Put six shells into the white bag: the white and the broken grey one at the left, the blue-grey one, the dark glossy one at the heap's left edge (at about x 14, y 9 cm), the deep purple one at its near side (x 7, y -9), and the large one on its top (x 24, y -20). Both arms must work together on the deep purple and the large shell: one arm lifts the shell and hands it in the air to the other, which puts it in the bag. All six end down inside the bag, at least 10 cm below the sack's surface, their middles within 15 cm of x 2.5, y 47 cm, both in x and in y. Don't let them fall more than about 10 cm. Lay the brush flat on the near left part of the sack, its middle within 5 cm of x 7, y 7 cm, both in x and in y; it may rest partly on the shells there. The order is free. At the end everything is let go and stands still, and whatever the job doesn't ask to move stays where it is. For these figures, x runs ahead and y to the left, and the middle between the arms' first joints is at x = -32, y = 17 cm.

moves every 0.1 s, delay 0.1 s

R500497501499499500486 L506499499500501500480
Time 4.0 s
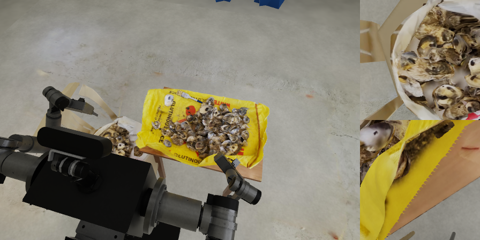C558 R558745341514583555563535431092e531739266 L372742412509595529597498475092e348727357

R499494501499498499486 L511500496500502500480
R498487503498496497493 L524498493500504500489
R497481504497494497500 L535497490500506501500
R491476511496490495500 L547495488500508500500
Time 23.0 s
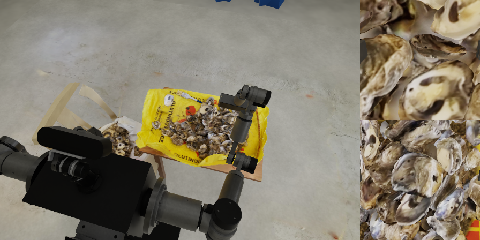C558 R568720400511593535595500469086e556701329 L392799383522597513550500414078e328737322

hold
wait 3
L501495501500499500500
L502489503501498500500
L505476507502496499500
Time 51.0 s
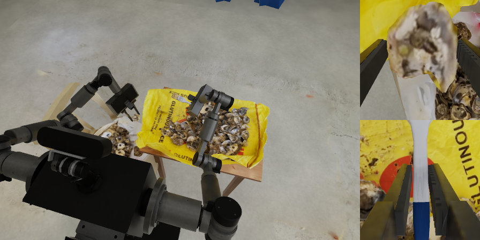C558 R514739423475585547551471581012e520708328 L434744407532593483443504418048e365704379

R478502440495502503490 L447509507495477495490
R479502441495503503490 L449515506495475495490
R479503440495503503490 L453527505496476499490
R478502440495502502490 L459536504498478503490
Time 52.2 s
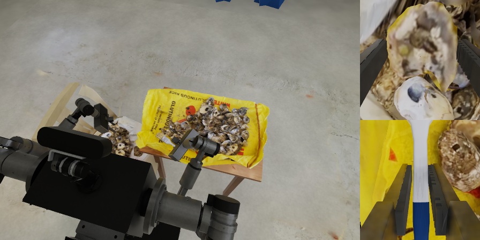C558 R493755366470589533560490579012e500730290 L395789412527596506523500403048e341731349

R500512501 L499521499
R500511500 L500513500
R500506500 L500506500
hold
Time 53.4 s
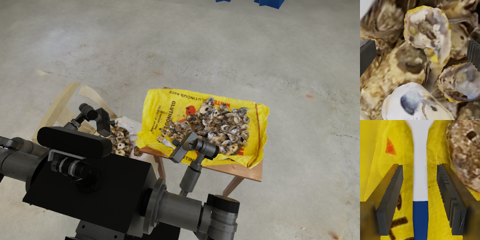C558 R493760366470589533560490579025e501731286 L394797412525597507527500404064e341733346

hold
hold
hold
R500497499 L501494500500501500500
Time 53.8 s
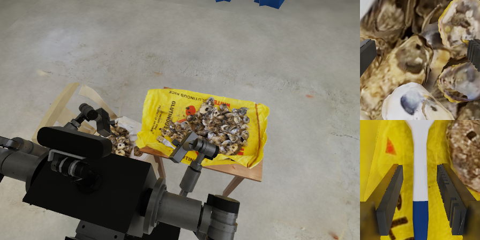C558 R493760366470589533560490579025e501731286 L394797412525597507527500404064e341732346

R500494499 L502488500500502500500
R500487499 L505474499500505500500
R501480498 L507462499500507499500
R504472497 L510450500501509499500
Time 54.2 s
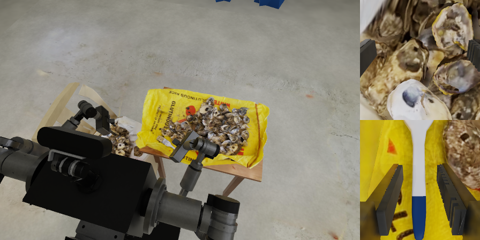C558 R494756365471590533560490580025e501731289 L396789411526596506522500402064e342731349

R506467496 L512441499501511499500
R516467496500506501500 L517440499501512498500
R526468495499512503500 L522442498501512498500
R534474496499514504500 L531447496502513499500
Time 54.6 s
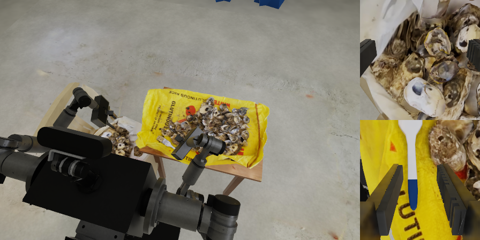C558 R500741363471589535566492574025e504727300 L403761410529596502503501400064e347723361

R539479497499515504500 L538450495502514499500
R537483497498515503500 L546460493501514498500
R534485497498513503500 L553467491501514498500
R527488498499510503500 L558476490501513498500
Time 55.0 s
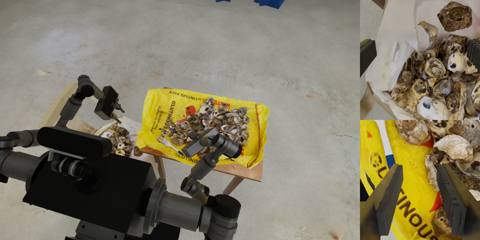C558 R514734362474589538580497560025e510724308 L420745407530595498485503401064e359715371

R521490498500509502500 L560485489501512498500
R514494498500506501500 L560491489502512498500
R509496499499503501500 L561494489501511499500
R504498500 L563495488501511499500
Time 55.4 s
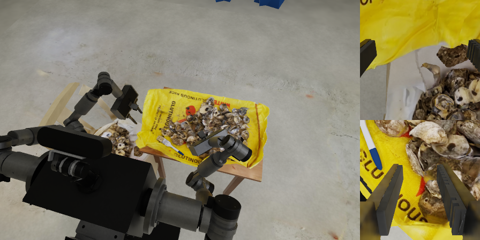C558 R522730361476588540586500551025e515723312 L446740402532595493466505406064e376706374

L562494488501511498500
L561495488501511498500
L563494487501511498500
L553494489501509499500
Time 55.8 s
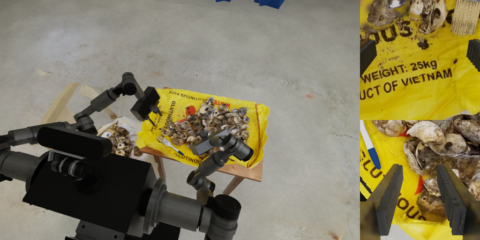C558 R523729361476588540586500551025e516722313 L476739397532594489450507414065e394691373

L545494492501508499500
L530496494501506499500
L519495496501503499500
L508499499
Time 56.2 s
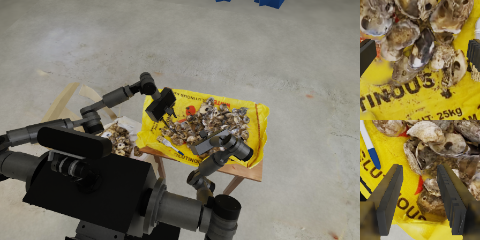C558 R523729361476588540586500551025e516722313 L489737394531594487442508419064e405678370

L502498500
hold
hold
L500506500500500500479
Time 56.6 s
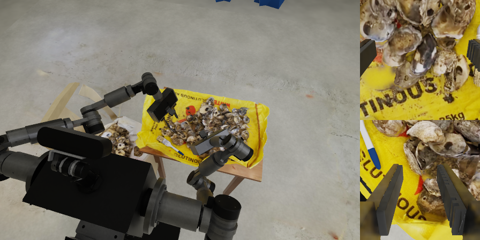C558 R523729361476588540586500551025e516722313 L490737394532594487442509419064e407676369

L501511500500500500479
L501523501499500500489
L500533501
L500531500
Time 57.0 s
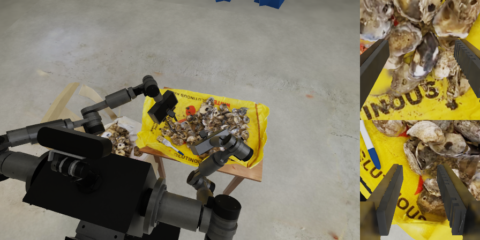C558 R523729361476588540586500550025e516722313 L491744394532594486442508419046e407678368

L500526500
L500518501
L500514501
L500511500
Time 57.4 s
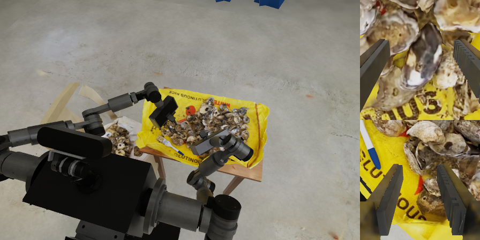C558 R523729361476588540586500550025e516722313 L491754395532594486442508419045e408680367

L500510500
L500505501
Le497501504
Le496501504
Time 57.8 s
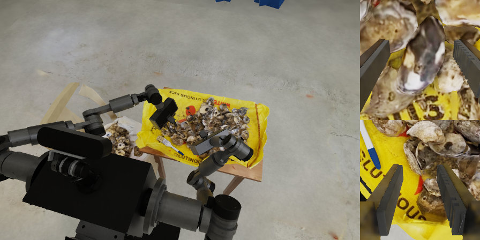C558 R523729361476588540586500550025e516722313 L491758395531594486442508419045e408679366

hold
hold
hold
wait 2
L500500500500500500460
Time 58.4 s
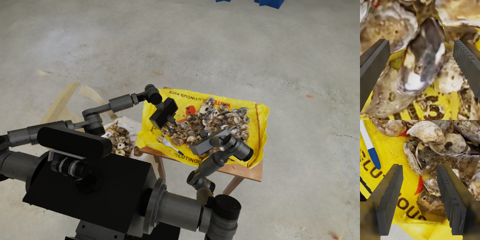C558 R523729361476588540586500550025e516722313 L491757395532594486442508419045e408679367

L500500500500500500460
L500500500500500500466
L500500500500500500472
L500500500500500500472
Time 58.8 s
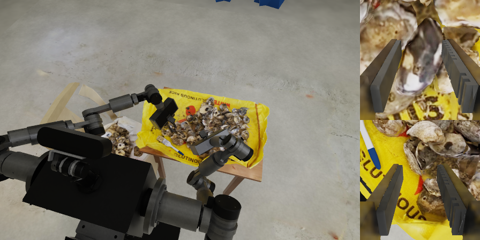C558 R523729361476588540586500550025e516722313 L491757395532594486442508419029e408679367

L500500500500500500472
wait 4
L500494499
L500487499
L500479499
L500474499
L500476499
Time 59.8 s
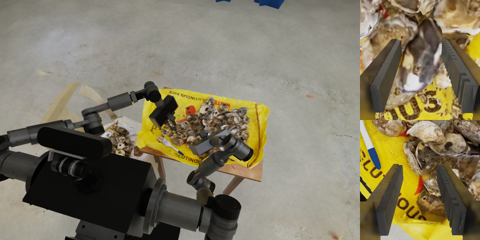C558 R523729361476588540586500550025e516722313 L491750394532594486442508419029e407679368

L500480499
L500490499
L500498500
hold
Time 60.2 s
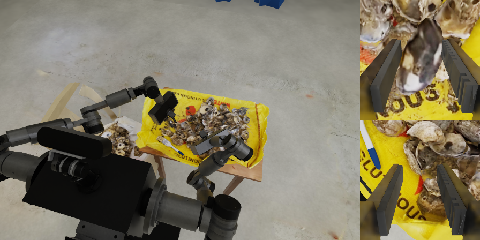C558 R523729361476588540586500550025e516722313 L491743394532594487441508419029e406677369

hold
L493500500500499500490
L487500501500498499490
L471502502499495499490
L459502502498493499490
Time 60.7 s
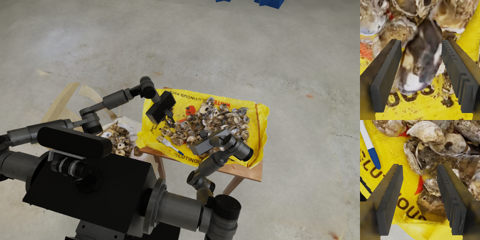C558 R523729361476588540586500550025e516722313 L487743394534593487444509418029e401684371

L446505503498491499490
L438503504498490499490
L434505503497490499490
L435504503497489499490
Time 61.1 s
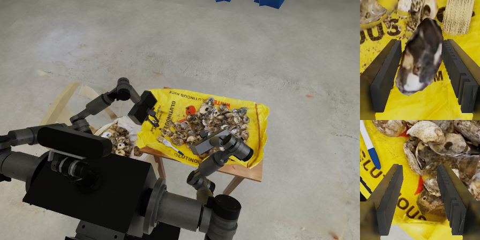C558 R523729361476588540586500550025e516722313 L463743395537592489456507410029e381703374

L436503503498489499490
L436503503498489498490
L435503503498489498490
L436503502498490499490
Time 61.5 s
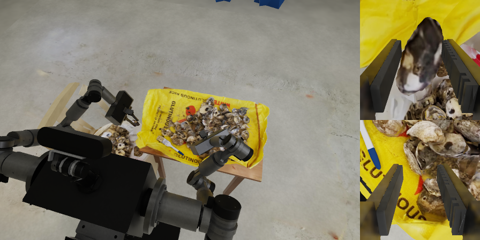C558 R523729361476588540586500550025e516722313 L436743397542591493472505404029e359715371

L436504502497489498490
L437506502497489498490
L438516500498488499490
L440524498497487499490
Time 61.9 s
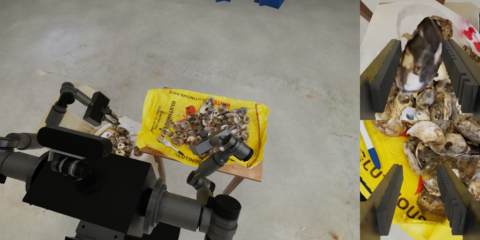C558 R523729361476588540586500550025e516722313 L408746398545589497489502401029e339722362

L448537495498487503490
L456547492499488508490
L466554490498489509490
L473558490498489509490
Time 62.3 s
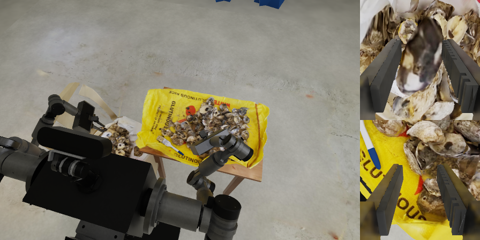C558 R523729361476588540586500550025e516722313 L388762396540592503508500400029e325729345

L476559488499489508490
L479558488499490508490
L484551490498492506490
L488541493499495504490
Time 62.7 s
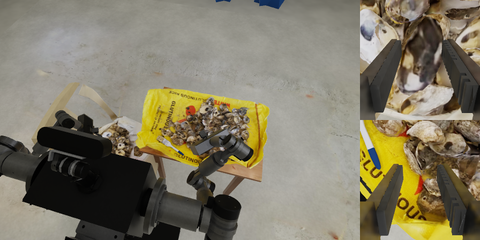C558 R523729361476588540586500550025e516722313 L377790391527596507525500403029e323734329

L494528496500498502490
L498518498
L500508500
hold
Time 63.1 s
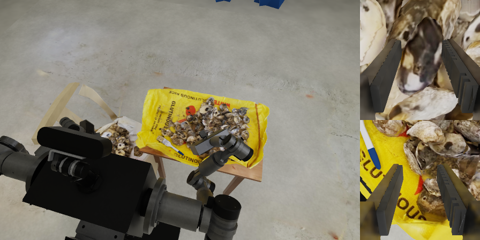C558 R523729361476588540586500550025e516722313 L376798391525596507526500404029e324735324

hold
hold
L500500500500499501522
L500500500500500501522
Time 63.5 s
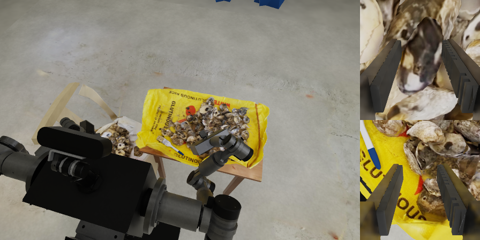C558 R523729361476588540586500550025e516722313 L376798391525597507527500404031e324735324

L500500500500500500517
hold
hold
hold
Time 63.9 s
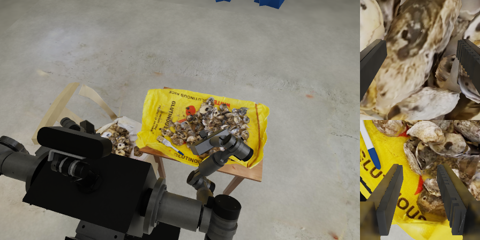C558 R523729361476588540586500550025e516722313 L376798391525597507527501404050e324735324

hold
hold
hold
L501493500500499499500
L503487501500498499500
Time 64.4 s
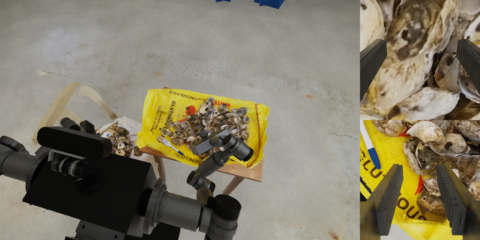C558 R523729361476588540586500550025e516722313 L376798391525597508527501404050e324735325

L506472502501495499500
L509458504501492498500
L511446505501490497500
L513438505502489496500
